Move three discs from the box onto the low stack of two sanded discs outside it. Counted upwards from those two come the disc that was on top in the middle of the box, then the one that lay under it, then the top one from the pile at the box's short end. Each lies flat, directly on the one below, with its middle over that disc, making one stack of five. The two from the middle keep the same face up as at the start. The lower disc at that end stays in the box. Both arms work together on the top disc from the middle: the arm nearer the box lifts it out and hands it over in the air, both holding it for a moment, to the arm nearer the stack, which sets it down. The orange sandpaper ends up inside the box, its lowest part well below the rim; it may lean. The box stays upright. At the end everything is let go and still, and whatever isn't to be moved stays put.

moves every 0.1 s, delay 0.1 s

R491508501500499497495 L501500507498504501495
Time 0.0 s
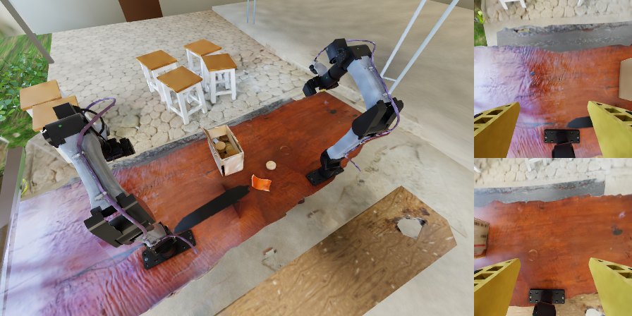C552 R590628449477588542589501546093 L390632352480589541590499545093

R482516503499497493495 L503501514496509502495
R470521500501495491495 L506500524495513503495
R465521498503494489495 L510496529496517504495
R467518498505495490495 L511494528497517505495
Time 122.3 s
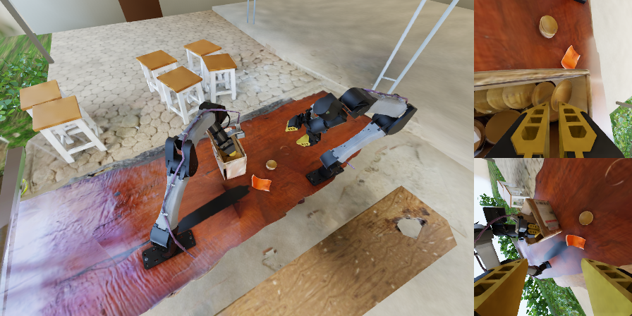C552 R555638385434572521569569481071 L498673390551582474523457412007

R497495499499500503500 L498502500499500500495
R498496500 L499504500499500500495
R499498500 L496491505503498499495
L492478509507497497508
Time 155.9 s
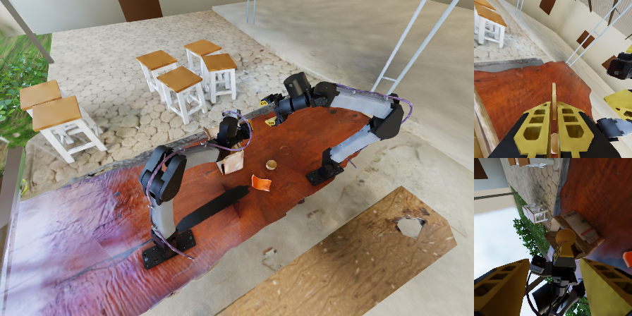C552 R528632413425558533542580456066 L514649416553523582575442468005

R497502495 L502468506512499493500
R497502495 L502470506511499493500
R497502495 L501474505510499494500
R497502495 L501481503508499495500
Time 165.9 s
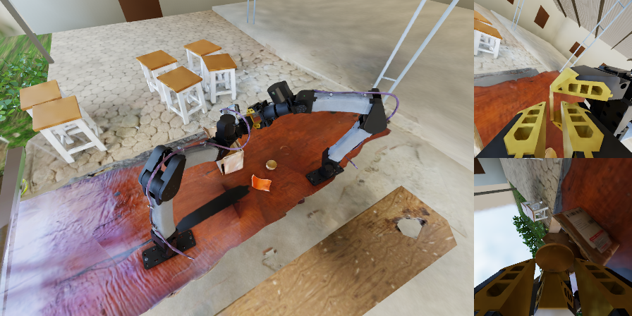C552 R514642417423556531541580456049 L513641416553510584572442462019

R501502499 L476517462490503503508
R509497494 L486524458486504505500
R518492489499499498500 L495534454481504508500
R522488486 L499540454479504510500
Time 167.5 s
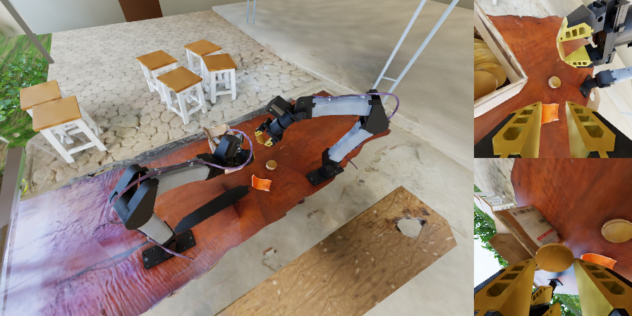C552 R529665403446583511574553458049 L513664378556557559581448474030

R527533477493492483500 L492564468480500516500
R528531478493492483500 L488558470483499515500
R529531478493492482500 L486560470484499515500
R526527481494493485500 L484555472485499514500
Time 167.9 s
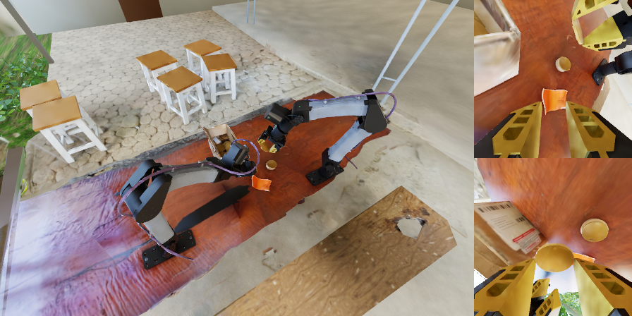C552 R535673398458591503583539461049 L516679372551571549586454478030

R527530481494494483500 L485551478488498511500
R526531483493494482500 L486546483491497508500
R524529485494495483500 L487543485492497507500
R522528487494496484500 L487535486493498506500
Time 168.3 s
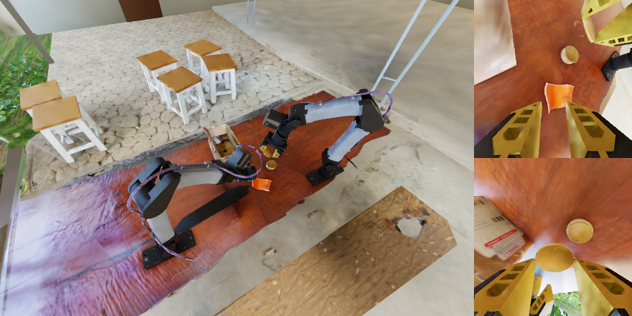C552 R538679395467595498588530464049 L516686370549575546587456479030

R520525488495497485500 L487527486494498506500
R517520490496498488500 L486523486495498505500
R516514491496498490500 L487520486495498505500
R515508492497498492500 L488518487495499505500
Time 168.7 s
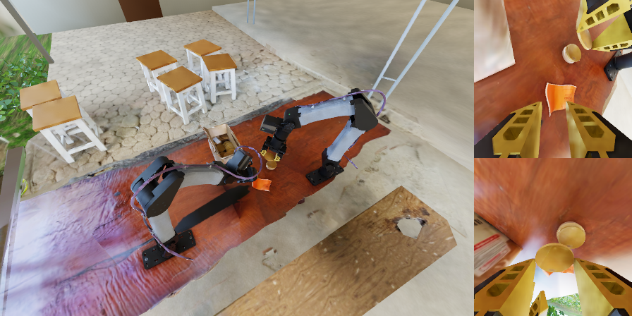C552 R540685394476597495591521464049 L517687371549574546587455479030

R514507492497498493500 L489516488495499505500
R512505494498499494500 L489516487494499505500
R510504496498500495500 L488516487494499504500
R508502497499501496500 L488516487494499505500
R506501499499501497500 L489516487494499505500
R506501499499501497500 L489516487494499505500
R506501499499501497500 L489516487494499504500
R506501498499501497500 L489516487494499504500
R506501498499501497500 L488516487494499505500
R506501498499501497500 L489516487494499505500
R506501499499501497500 L489516487494499505500
R506501499499501497500 L488516487494499505500
R506501499 L488516487494499505500
R506501498 L489516487494499504500
R506501498 L489516487494499505500
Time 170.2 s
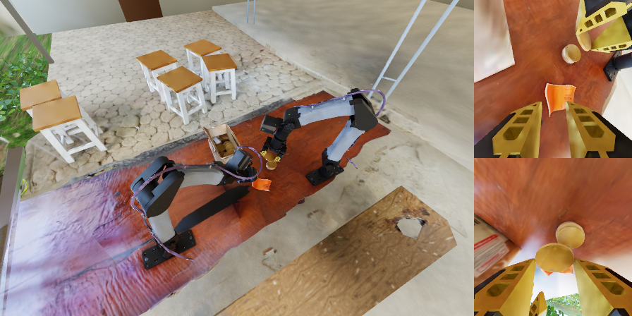C552 R540685394476597495591521465049 L517687371549574546587455479030

R505501498 L488516487494499505500
R504501499 L489516487494499505500
R504501499 L489516487494499504500
R503500499 L489516487494499504500
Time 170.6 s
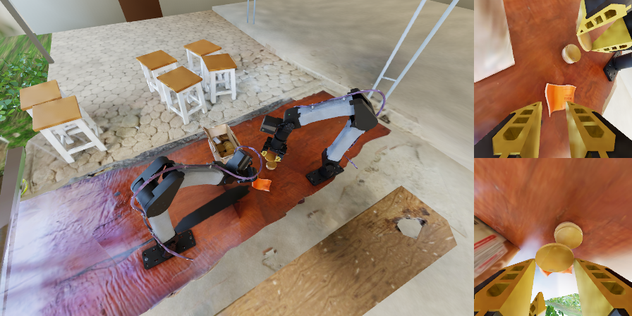C552 R541685394477597494591520464049 L517687371549574546587455479030

R503500499 L488516487494499505500
R503500499 L489516487494499505500
R502500499 L489516487494499505500
R502500500 L488516487494499504500
R502500500 L489516487494499504500
R502500499 L489516487494499505500
R502500499 L489516487494499505500
R502500499 L488516487494499505500
R502500500 L489516487494499504500
R502500500 L489516487494499504500
R502500499 L488516487494499505500
R505511498499500495500 L494517494496502501500
R508522496498499491500 L500519501497506497500
R510529496497500488500 L501526499495508495500
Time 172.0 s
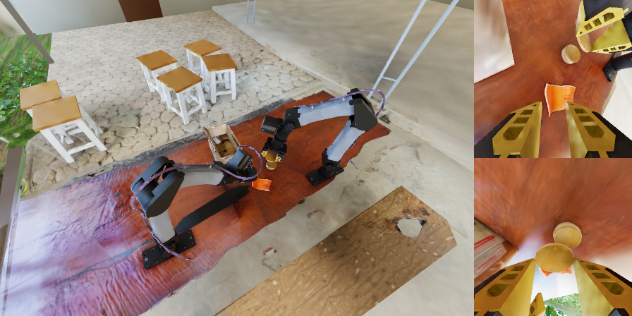C552 R541686394479598494592518464049 L518687371550573546586454478030

R512530495497499487500 L498534495493509496500
R511524495498499490500 L500529493493508497500
R511519496498499492500 L504524492494507498500
R509515496499499493500 L506524489494506501500
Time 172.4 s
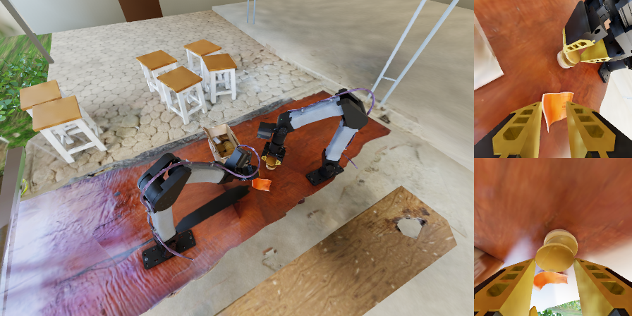C552 R543694394489599492593507464049 L520690375558569543581448473030

R508514496499499494500 L507524487494505502500
R507511496499499495500 L506523489494504503500
R506508496499499496500 L503522491494503503500
R504504498499500498500 L501519489494503503500
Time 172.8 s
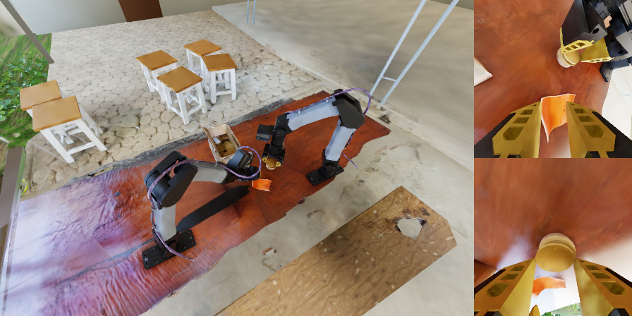C552 R544696393493599491593503464049 L523694376559569541580447472030

R502502499500500499500 L498517488494503503500
R502501499 L496516486494503503500
R502501499 L496516486494502504500
R502501499 L493518486494501504500
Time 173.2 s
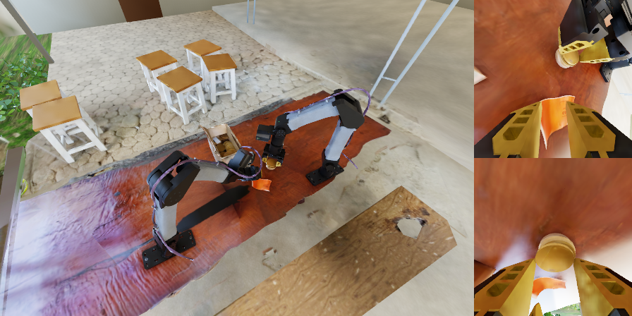C552 R544696393493599491593503464049 L524694376560569541580447472030

R502501499 L490520486494500505500
R502501498 L487521486493499506500
R502501498 L485523486493498506500
R502501498 L486523485493498506500
R502501498 L486522485492498506500
R502501498 L486523485492498506500
R502501499 L486523485492498506500
R502501499 L486523485493499506500
R502501499 L486523485493499506500
R502501499 L486523485492498506500
R502501499 L486523485492498506500
R502501499 L486523485492499506500
R502501499 L486522485493499506500
R502501499 L486523485492498506500
R502501499 L486523485492498506500
R502501500 L486523485492498506500
R502501500 L486523485492499506500
L486523485493499506500
L486522485493499506500
L486522485493499506500
L486521486493499506500
L487521486493499506500
L487522486493499506500
L487521486493499506500
L486521486493499506500
L486521486493499506500
L487521486493499506500
L487521486493499506500
R500500500500500500522 L484518484493499505500
R500500500500500500522 L482514483494498505500
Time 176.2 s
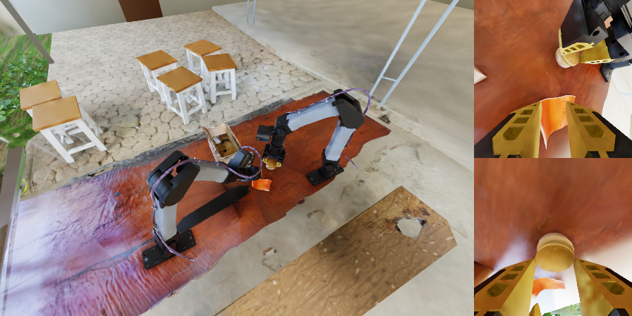C552 R544697393494599491593502464054 L524694376560569540580447472030

R499500500500500500513 L480509481495498504500
L479502482496498503500
R496489501501500505500 L482496485497498501500
R494479501502500509500 L485494488498498501500
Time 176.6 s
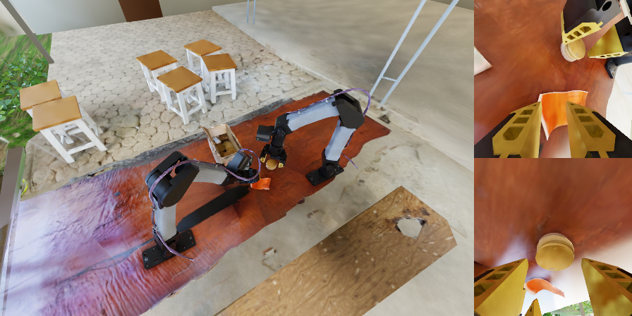C552 R544697393494599491593502464071 L521696374559571539581448472030

R493478501502500510500 L487498488497498502500
R493474501502500511500 L487503488496498502500
R494476501502500510500 L487505489496498503500
R494478501502500509500 L487505489496498503500
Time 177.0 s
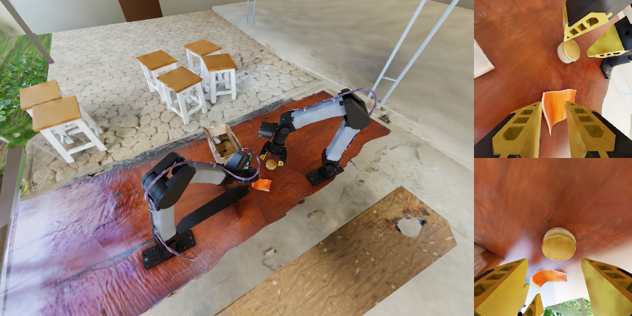C552 R543692393486599492593510464071 L521694373560570540580447472030

R494479501502500509500 L488504489496498503500
R495483501502500508500 L487504489496498503500
R495484501502500507500 L487504489496498503500
R495484501502500507500 L487504489496498503500
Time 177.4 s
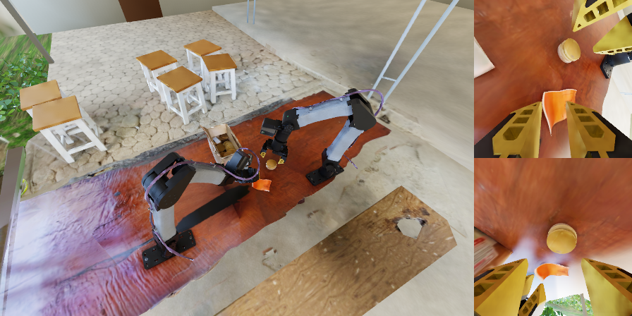C552 R543687393481598493592516464071 L521694373559570540580448472030

R495485501501500507500 L487504489496498503500
R495487500501500506500 L487504489496498503500
R495490500501500505500 L489504491496498502500
R496494501501500503500 L492504494497499502500
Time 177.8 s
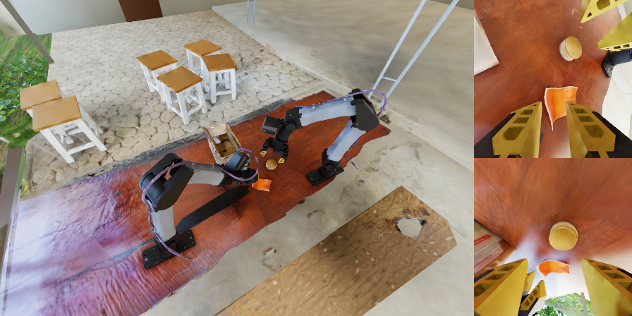C552 R542685393478597494592518464071 L519694372558571539581448474030

R496497501500500502500 L495505497
R496497500 L497504497
R496497500 L498503498
R496497501 L498503498
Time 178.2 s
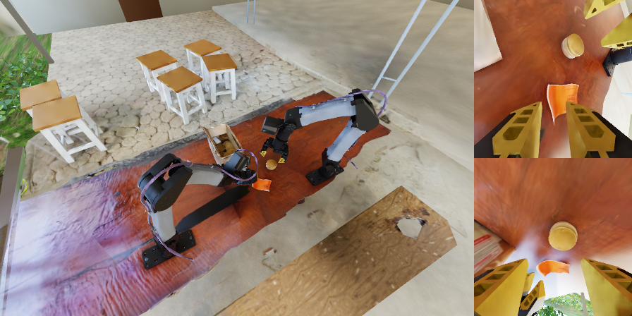C552 R543686393479598494592518464071 L518695371558572539582448475030

R496497501 L498503498
R495497501 L499503498
R496497501 L499502498
R496497501 L499502498
R496497501 L499502498
R496497501 L499502498
R496497501 L499502498
R496497501 L499502499
R496497501 L498502499
R496497501 L498502499
R496497501 L499502499
R496497501 L499502498
R496497501 L499502498
R496497501 L499502498
R496497501 L498502499
R496497501 L498502499
R496497501 L499502499
R497498501 L499502498
R497498501 L499501499
R497498501 L499502499
R497498501
R497498500
R503493502501501503500 L503505503
R508489503501502505500 L507509506499500501500
R514478503503503511500 L509512506498500502500
R521474502503503514500 L511516507498501502500
R526475501504503515500 L510518507498501503500
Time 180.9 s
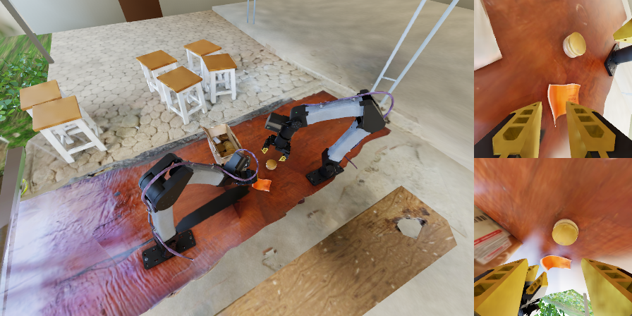C552 R544680393470595496589527464071 L519696371557573538582449475030

R525480502503503514500 L509517506498501503500
R521490501502503509500 L509514505
R518495501502503507500 L508510504
R516499499501502505500 L507508503
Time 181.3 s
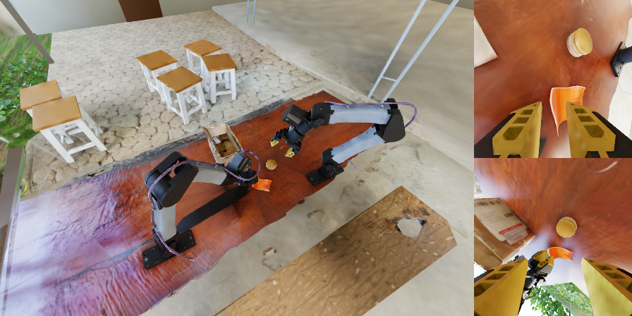C552 R550670394452588501581545464071 L520699372556574537583450476030

R516499500501502505500 L507507503
R512502501501502503500 L507507503
R511504501500502502500 L507507503
R510506500500501501500 L505506502
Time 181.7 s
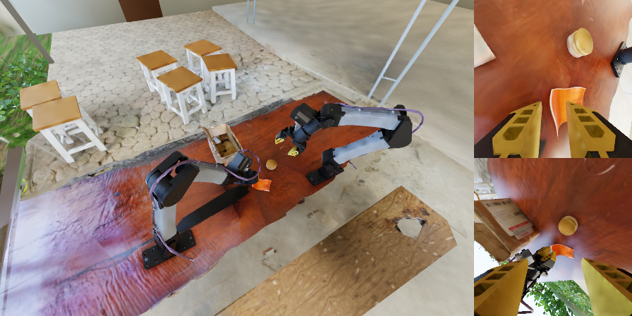C552 R553667393445583504577553464071 L520699373556574537583450476030

R510505500500501501500 L503504500
R508505500 L499501499
R506508500 L496499499
R504510499499500497500 L496499499
